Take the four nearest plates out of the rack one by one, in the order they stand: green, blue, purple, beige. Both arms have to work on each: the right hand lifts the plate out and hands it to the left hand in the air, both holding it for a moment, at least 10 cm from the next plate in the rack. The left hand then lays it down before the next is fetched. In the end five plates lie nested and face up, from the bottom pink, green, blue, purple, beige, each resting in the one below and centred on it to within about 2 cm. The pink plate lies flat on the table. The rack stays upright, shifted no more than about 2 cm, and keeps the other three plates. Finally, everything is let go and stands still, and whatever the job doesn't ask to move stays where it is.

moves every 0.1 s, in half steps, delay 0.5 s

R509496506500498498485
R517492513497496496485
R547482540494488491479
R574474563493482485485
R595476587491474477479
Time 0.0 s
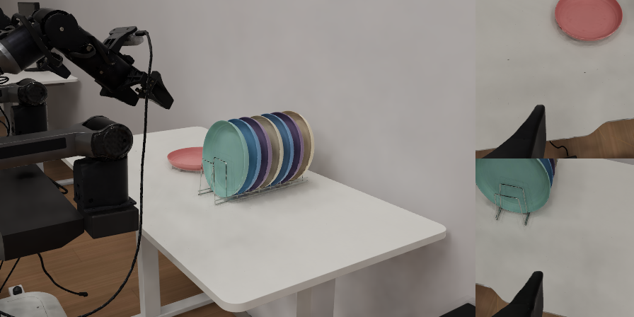C517 R463551494558564550571490430100 L384552613566567533543502410100

R604480603491472473485
R604496612490470471479
R599508619490468469485
R589526619487468468479
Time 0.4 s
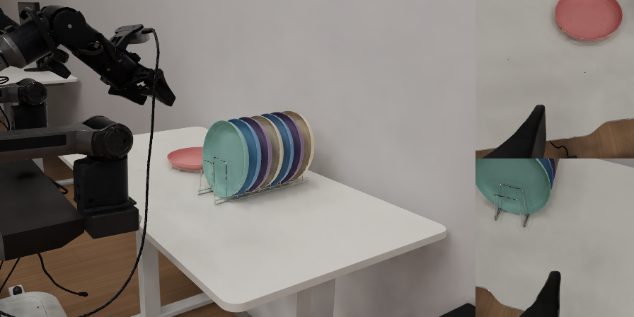C517 R467550497558564550573487433076 L384552613566567533543502410100

R581538618487468466485
R564554618489466465493
R554566618489466464500
R537576611489464464500
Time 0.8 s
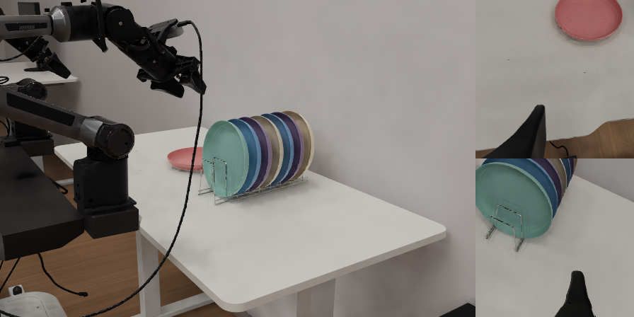C517 R485549516555561557582473449045 L384552613566567533543502410100

R523584604489464464500
R509574584493468467500
R501564567494474471500
R498542543498482480500
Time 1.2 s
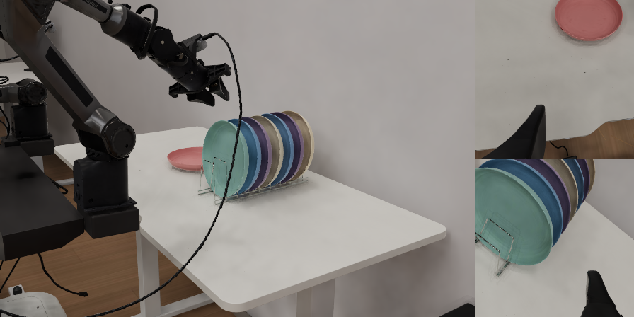C517 R495558533554558561584459465030 L384552613566567533543502410100

R497524527499488486500
R500508512500494492500
R499502506
hold
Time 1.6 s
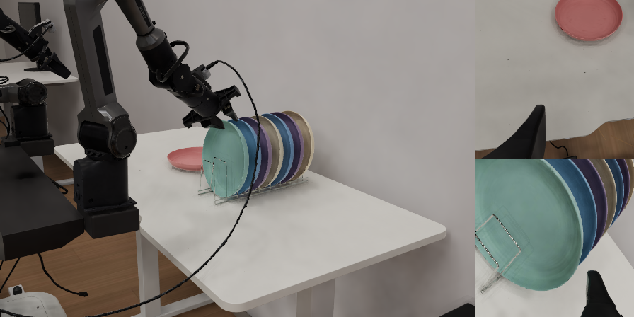C517 R499575550550555567580441488030 L384552613566567533543502410100

hold
hold
R507504513
R513508524
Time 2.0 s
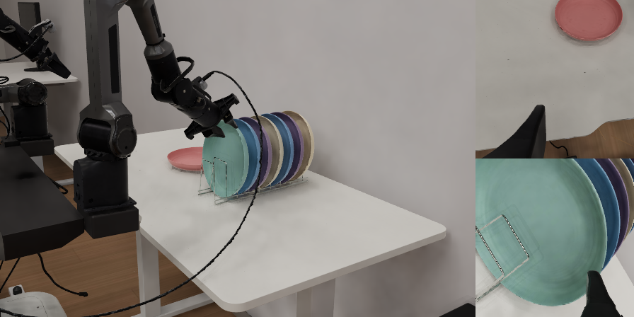C517 R499578553550553569577437492030 L384552613566567533543502410100

R527514542
R538518558503498495500
R540520559
R540518555
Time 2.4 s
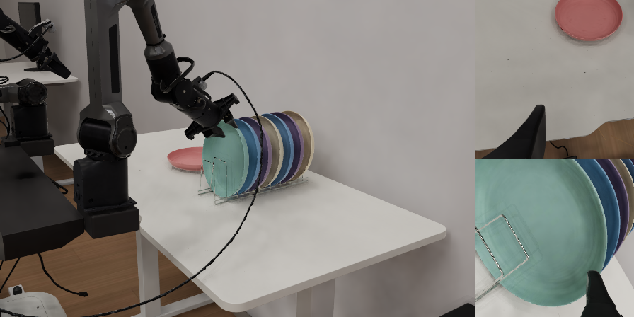C517 R499579553550553569577437492030 L384552613566567533543502410100

R528510537
R519502525
R511498514
R508494509
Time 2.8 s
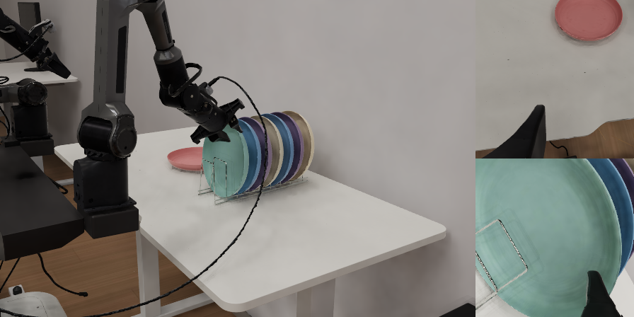C517 R502583559550553568577437493030 L384552613566567533543502410100

R507492507
R507490507
R505490507
R505492505
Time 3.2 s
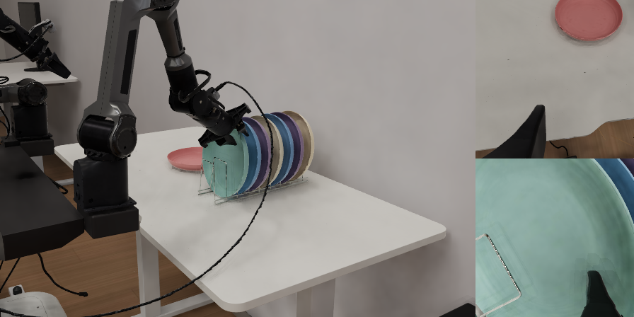C517 R506586564550553569577437493030 L384552613566567533543502410100

R505494503
R505496503
R504496501
hold
hold
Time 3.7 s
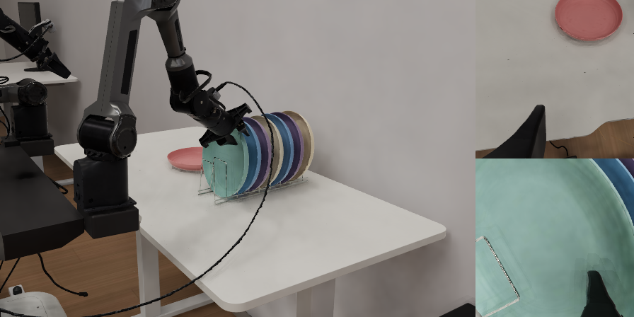C517 R506586565550552569577436493030 L384552613566567533543502410100

hold
R500500500498500500469
R500502500498500500469
R500500500500500500485
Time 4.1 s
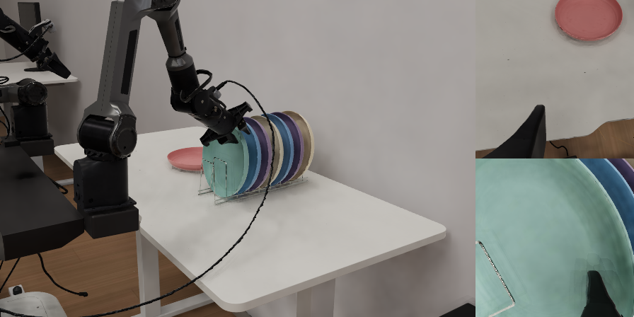C517 R506585565550551570576436493030 L384552613566567533543502410100

R498502498498500500495
R498502498498500500495
R498502498498500500495
hold
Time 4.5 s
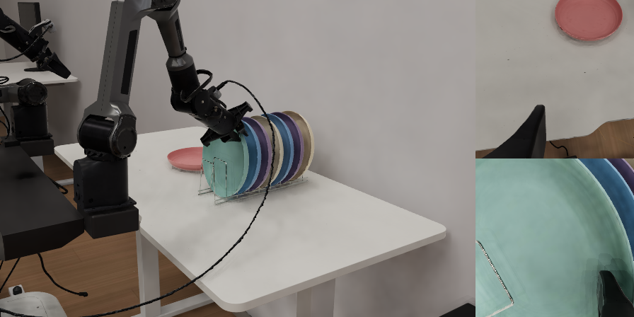C517 R507585565550551570576435493005 L384552613566567533543502410100

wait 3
R500494498 L510494498498504500486
R502486500 L522488496498508500486
R502458502502500498496 L559468490493520497479
R503430504505500497496 L593446485489532494485
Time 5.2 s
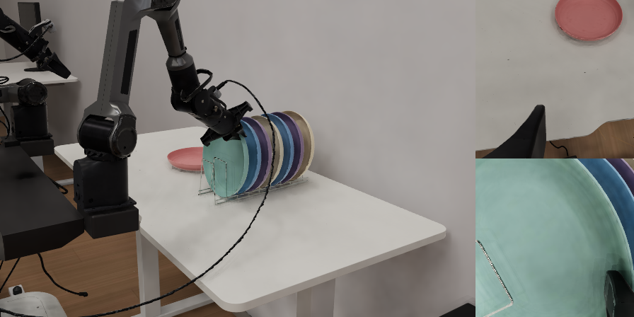C517 R507585565550551570576435493005 L384552613566567533543502410100

R505402507507502496496 L627434491484536489479
R508388509510502498496 L644430498481534486485
R510380508510502498496 L653440512480528482479
R508380511508502500496 L658448523480522482485
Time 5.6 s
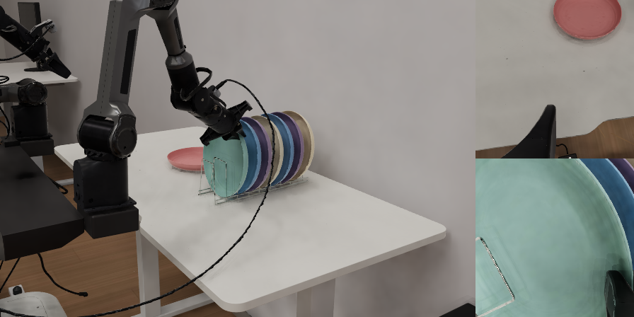C517 R506584565549553569576435496004 L387552613566569529540501408079

R489378525511496502496 L655466538482514481479
R471376538511492504496 L649480552482506483486
R441394563513490522496 L628494556487498486493
R415414584512490538496 L607502554490496490500
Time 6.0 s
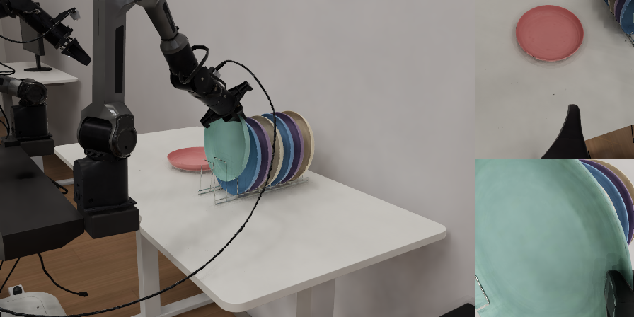C517 R507569566550552570575434496004 L408543612572569509522490403051

R412444589506502558496 L571504539492494491500
R417464584498512570496 L546502525495496495500
R431486573488524572496 L525496511
R440496565481528569496 L516492507
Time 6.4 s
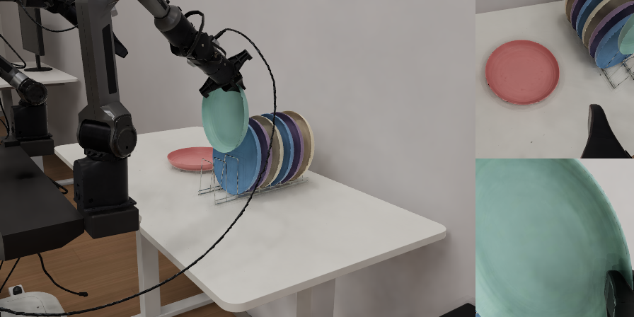C517 R503552571545551573577436497004 L431540619577564498516478404031

R451498553481530559496 L509492504
R462498544483530548496 L509494502
R475498529490524533496 L509494502
R486496519494516520496 L509494502
